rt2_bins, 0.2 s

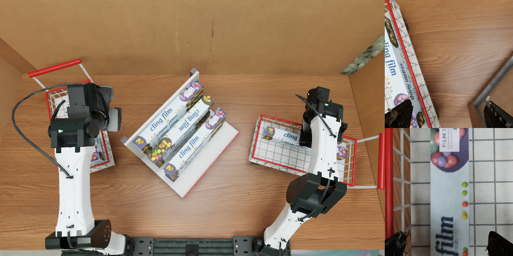R 390 -452 146, -11 -40 -91, -95 30 -2, 62. L 426 269 304, 50 5 -87, -5 -99 -9, 61. Camera 151 2 988, 32 0 -95, -1 -100 0

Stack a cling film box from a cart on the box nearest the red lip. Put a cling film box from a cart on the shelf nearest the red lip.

0 128 128 128 128 128 128 91 133 149 118 125 129 140 91
